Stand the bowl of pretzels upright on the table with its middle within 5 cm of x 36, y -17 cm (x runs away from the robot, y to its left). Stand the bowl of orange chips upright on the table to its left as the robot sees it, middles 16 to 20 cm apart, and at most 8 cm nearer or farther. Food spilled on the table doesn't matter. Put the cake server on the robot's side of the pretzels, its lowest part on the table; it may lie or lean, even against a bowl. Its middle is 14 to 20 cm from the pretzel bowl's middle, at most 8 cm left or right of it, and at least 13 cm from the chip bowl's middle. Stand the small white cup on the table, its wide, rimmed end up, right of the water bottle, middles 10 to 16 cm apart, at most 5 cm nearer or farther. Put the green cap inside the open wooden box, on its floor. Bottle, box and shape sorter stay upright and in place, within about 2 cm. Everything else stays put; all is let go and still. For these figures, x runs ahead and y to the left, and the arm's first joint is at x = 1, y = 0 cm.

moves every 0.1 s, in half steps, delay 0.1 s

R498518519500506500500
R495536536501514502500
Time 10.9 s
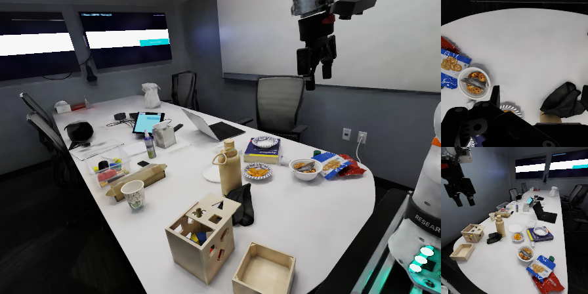C525 R563530394517599503426515434088e625458300

R495568564499530503500
R499594587497544504500
R505618602496562506460
R506630610496574506460
R506636610495584507460
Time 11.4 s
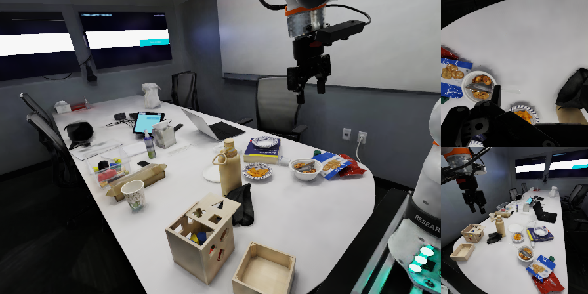C525 R563545408514599500411512457076e617453310

R504636609495590509469
R501636608494594510478
R498632612494596510489
R498630616494598510500
R497632619495598509500
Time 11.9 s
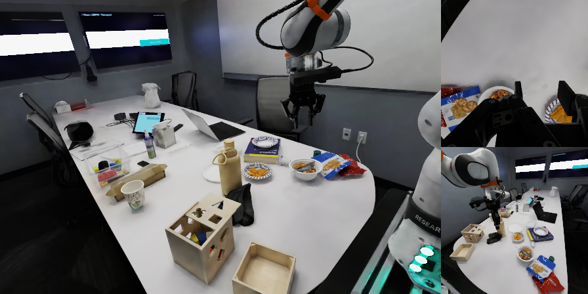C525 R565571426504600492401505513045e602449335

R499636618495596509500
R498638616495592509500
R497640610495586509500
R497642606496580506500
R497634586496566506500
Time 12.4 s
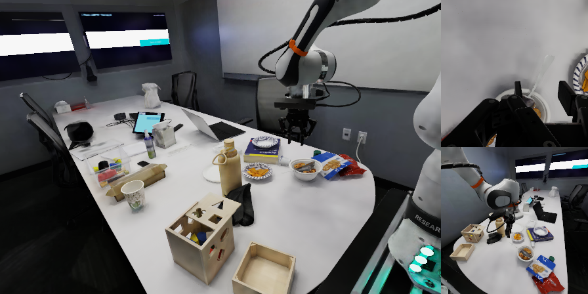C525 R565596444493599491424501565045e593455362

R497624568497556504500
R497600539497536504500
R494576516499522503500
R493542508501512502500
R490516507501508502500
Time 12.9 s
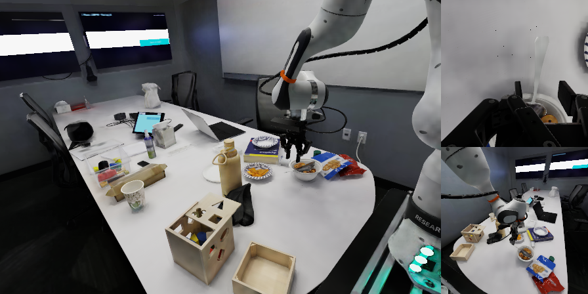C525 R566616449490599491440501580045e587464378

R489500510502506504500
R490494511502506504500
R492494511502506504500
R493494508
R493496508
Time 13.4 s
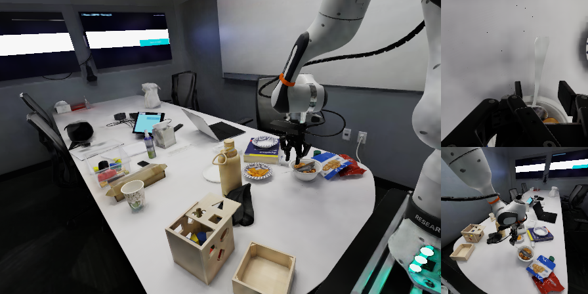C525 R566617450490599491440501580045e587465379

R493496508
R493496508
R493496508
R493496508
R494496505
R497498504
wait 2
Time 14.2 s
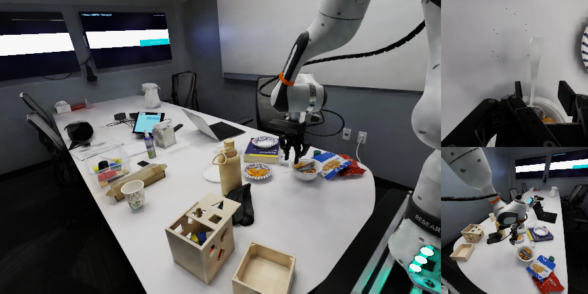C525 R565616451489599492442500581045e587466379

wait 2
R497514504
R496530506
R496550506
R495564504
R496568500
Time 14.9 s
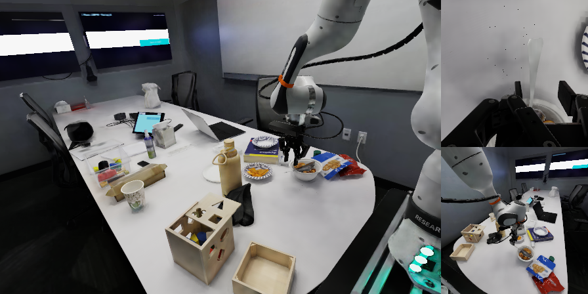C525 R564620451489599492443500582045e586468382

R497564499
R499550498
R501540497
R502524499
R501512502
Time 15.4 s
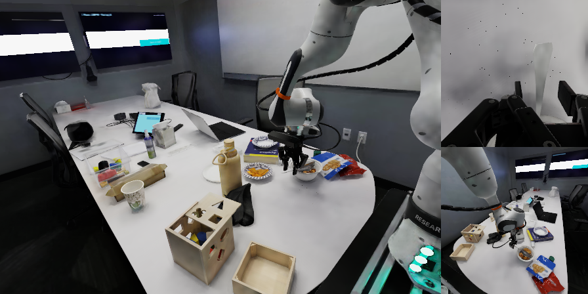C525 R564630449489599492444501583045e584473387

R502504504501494502460
R502502504501494502460
R503502501501494502460
R503502501500494500467
R503502501500494500477
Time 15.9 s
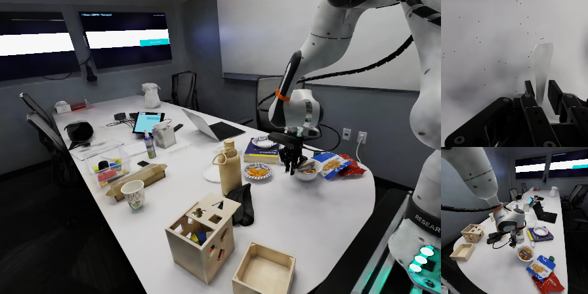C525 R564630450489599492444500583012e584473388

R503502501500494500487
R505488491500494500489
R507474483500494500489
R508452480500494500489
R509430478
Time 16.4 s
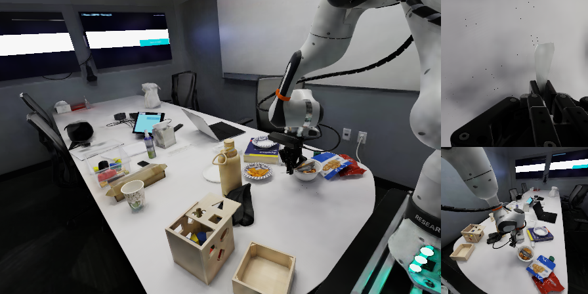C525 R564629450489599492444500583011e585472386

R509414482
R508408485497494499490
R509426482496494497490
R512450479496496497490
R512472474496496495490
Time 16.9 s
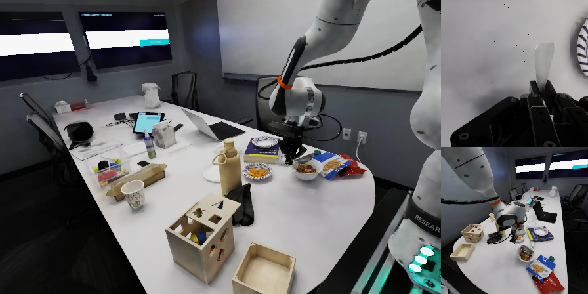C525 R563618452487599494444497583011e586467381

R514486473496496495490
R512490474496496495490
R513488476496496495490
R512488479496496495490
R511488481496496495490
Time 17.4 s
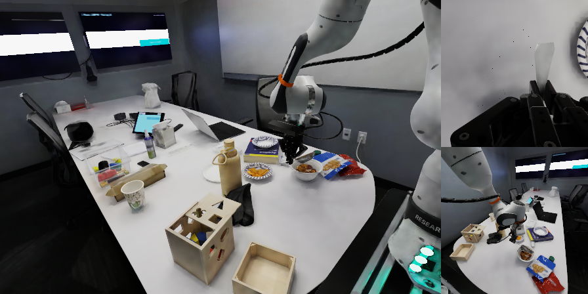C525 R563618451487599494444498583011e587466380

R511486481496496495490
R511486481496496495490
R511486481496496495490
R511486481496496495490
R511486481496496495490
R510486484
R505488487
R503492492
R502496495
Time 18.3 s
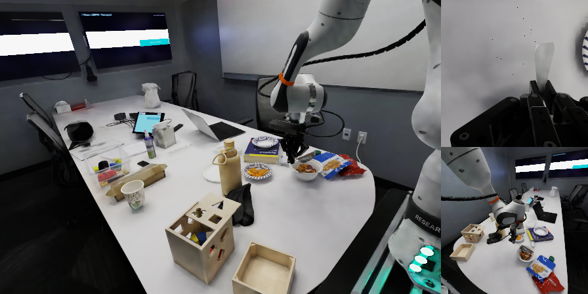C525 R564616449488599492442500582011e587465379

R503500496
R503500496
R503500496
R503500496
hold
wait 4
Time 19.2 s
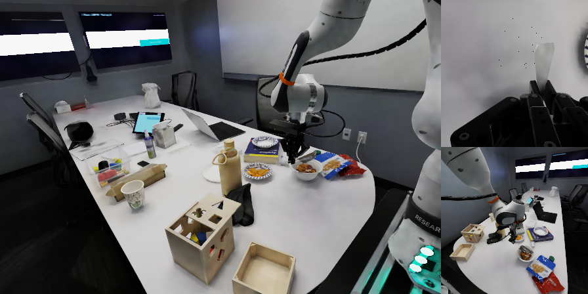C525 R564616448489599491442500582011e587464377

hold
R506490484502502499490
R514482469501504497490
R527482441504508494490
R535484421505510493490
R547498400510516489490
R554510386512520488490
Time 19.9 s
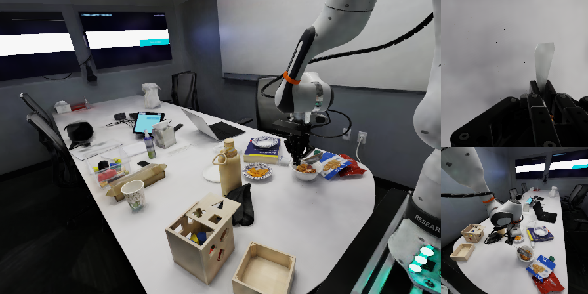C525 R569615438492599492447503584011e588461372

R558526377513522485490
R558536375515524484490
R558548379516526481490
R556556385516526481490
R549566399515524484490
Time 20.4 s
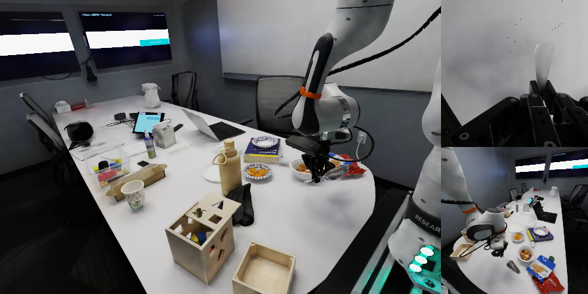C525 R580622413503600498461503592011e586459368

R547576413513520485490
R542586435509516487490
R537594451508514489490
R525596474507512492490
R519594489506510495490
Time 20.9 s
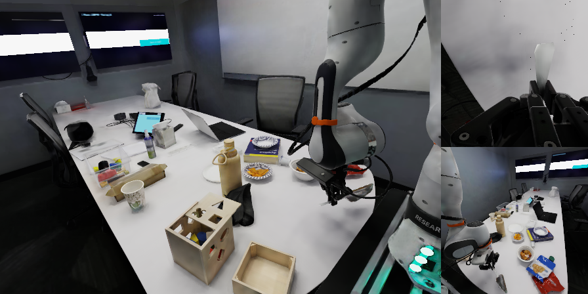C525 R587634397510599502471501596011e579466376

R513582498505506496490
R504572505
R501552511
R497536512
R499524507503502501529
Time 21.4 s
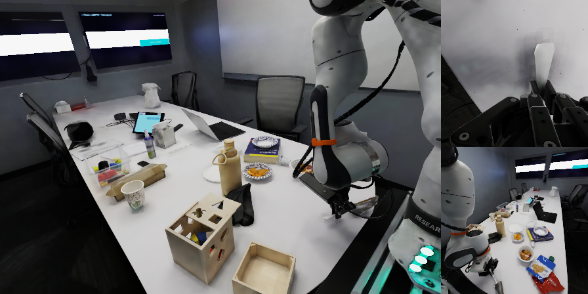C525 R589643395513599502472502596011e574476386

R501518497504502503529
R500516500504502503528
R500514500504502503519
R501514502503502501510
R499512503
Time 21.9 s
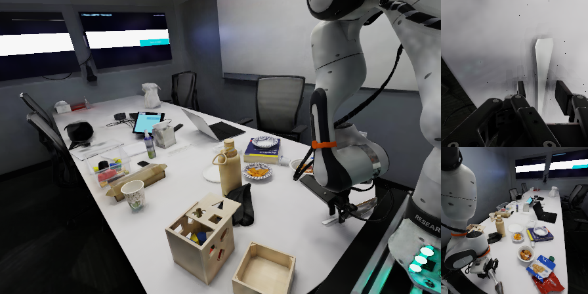C525 R589644394512599502473502596040e574478388

R500512504
R500512504
R500512504
R500512504
R500512504
R500512504
R500510504
R501508506
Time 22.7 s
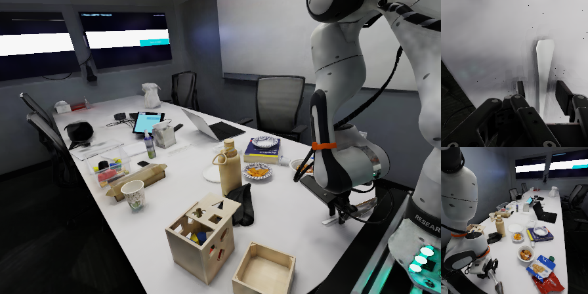C525 R589645394512599502474501597040e575479389

R501504506
R501502506
R501500506
R499498507
R500498504
R500498504
R500498504
R500498504
R500498504
R500498504
R500498504
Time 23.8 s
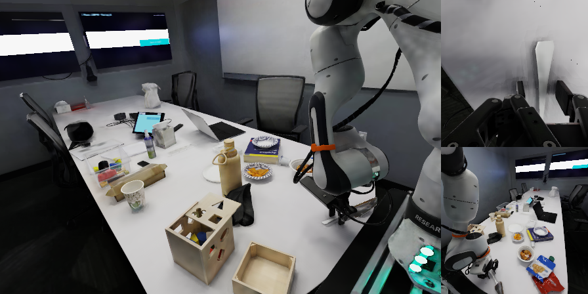C525 R589646394512599503474500597040e575480390

hold
hold
hold
hold
R503484492
R505470482
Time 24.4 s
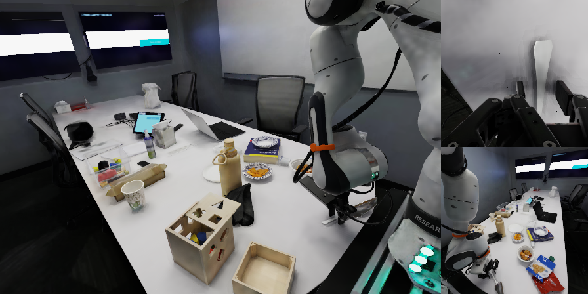C525 R589646395512599503474500596040e575479389

R504446489499504503500
R500424500497510504500
R494408538491522509500
R488398572487530511500
R483394612483542515493
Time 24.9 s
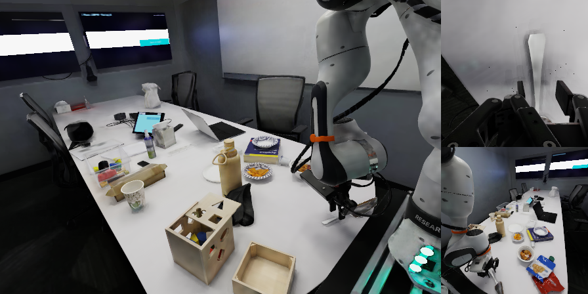C525 R589638398511599499482503598040e579471383

R476396636480550518493
R468408646477560522494
R467420649475566521500
R467438649470572521500
R469450652467576520500
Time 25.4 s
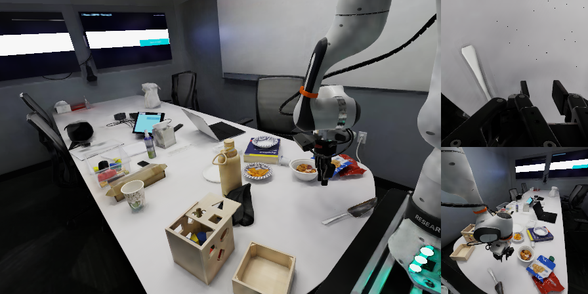C525 R584621426494599485517516597033e589461373

R469466657466578521500
R469480661465578519500
R463498664462578518500
R460508666461576516500
R450522668461572516500
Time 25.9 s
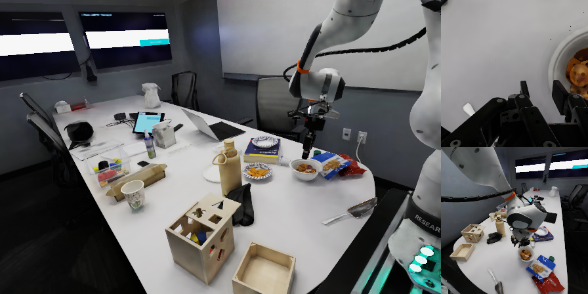C525 R576611458465591478558540571033e592471386

R441532668463570515500
R425556653465564515500
R412576640465560515500
R412596593470550512500
R417606553473540508500
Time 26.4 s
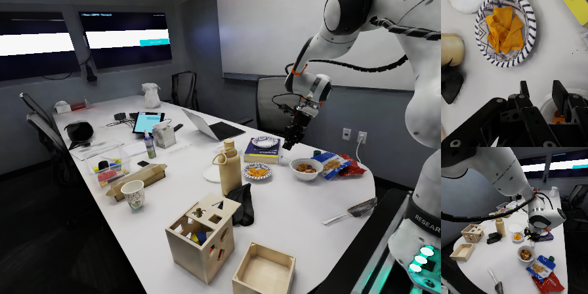C525 R562619483446582481573557538033e591488400

R436594515478526504500
R454576496485516501500
R476546496490510498500
R489524501494508496500
R497512504495508494500
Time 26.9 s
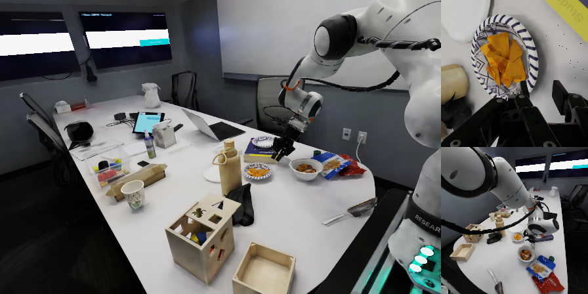C525 R555630483442579480573561530033e590499406

R498508505495506494500
R499508503495506494500
R500510500495506494500
R499512498495506494500
R501512497495506494500
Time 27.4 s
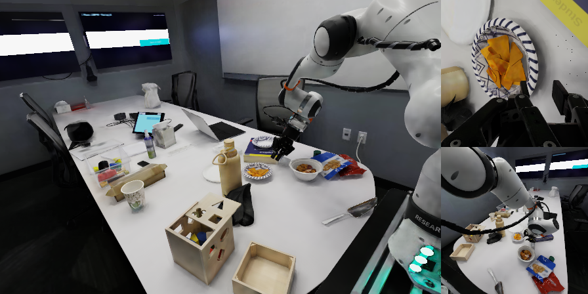C525 R555630484442579480573561530033e590499406

R501512497495506494500
R498512496495506494500
R498512496495504494500
R500512496495504494500
R500512496495504494500
R500512496495504494500
R500512496495504494500
R500512496495504494500
R500512496496504495500
R500510496496502495500
R501508497
R502506499
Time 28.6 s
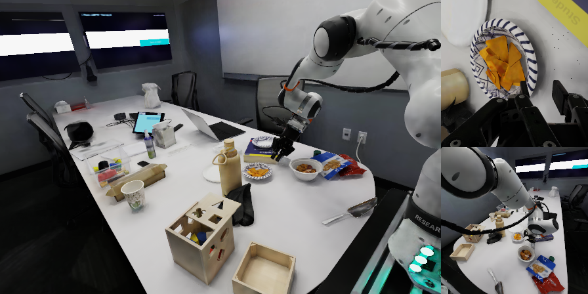C525 R555630483442579480575561526033e590499406

R502504499
R502504499
R502504499
R502504499
R502504499
R489518501
R478530500
R464544495
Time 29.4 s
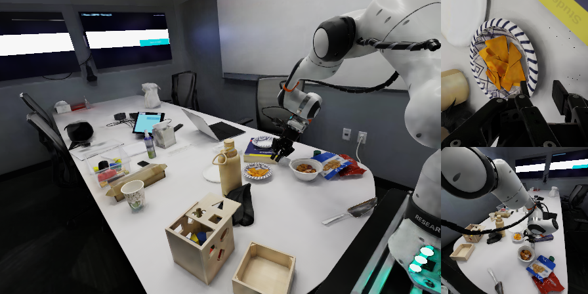C525 R554632483443580480575561526033e589501406

R455554490
R456552488
R459546489
R467534491
R475522494
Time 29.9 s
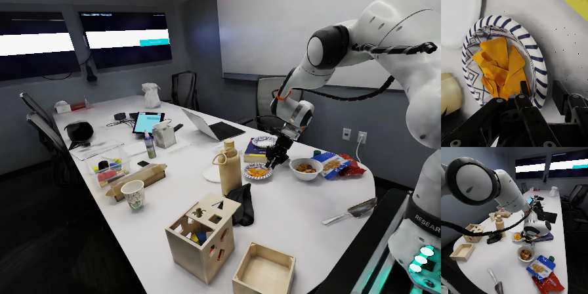C525 R546642479445581478576559527033e585505407

R485510501
R491502504
R496498506
R496498506
R495500504502504504467
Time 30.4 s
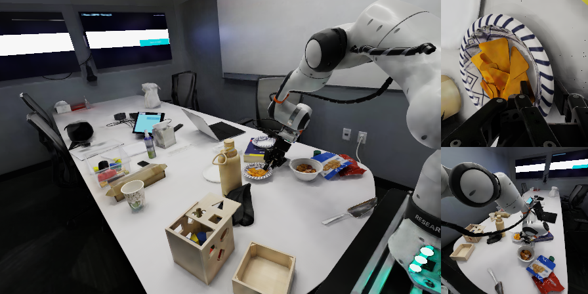C525 R545642479445580478576559527033e585506407

R497500504502502504467
R498500501501500502469
R501502497501500502478
R504508494500498500480
R505510491500498500481
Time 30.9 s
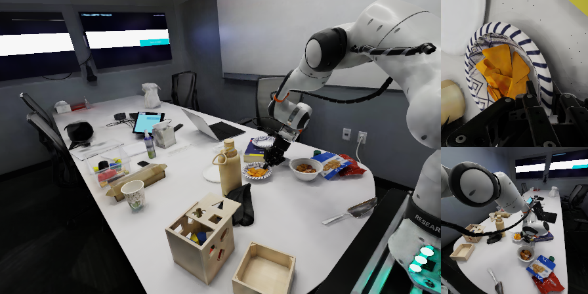C525 R544641480443580480576560526019e585506407

R505510491500498500481
R505510491
R505510491
R505510491
R505510491
R505510491
R505510491
R505510491
R505510491
R508500485
R511490481
R514476478
R517462472
R519452475500498500483
R521448479499498498485
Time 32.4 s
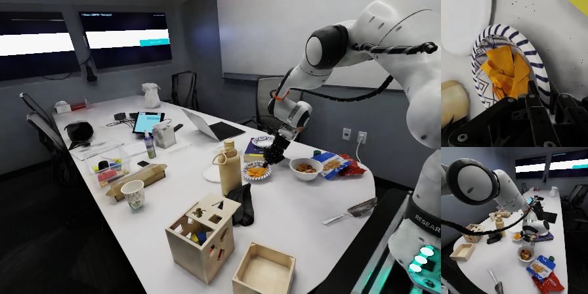C525 R543637481443580481575561526011e585504407

R521462479499498498488
R520474477496498497490
R519484475496498497491
R514486473496496497491
R513484476497496499491
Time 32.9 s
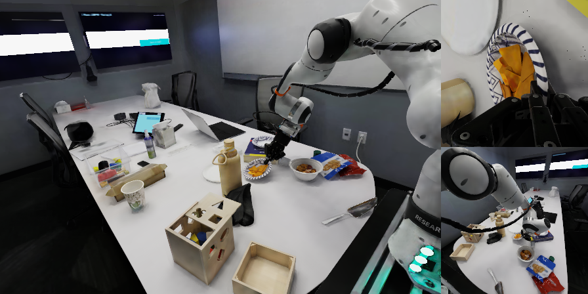C525 R544635481443580481575560526009e585501406

R513484476
R513484476
R512484474
R513484476
R511484477
R509484482
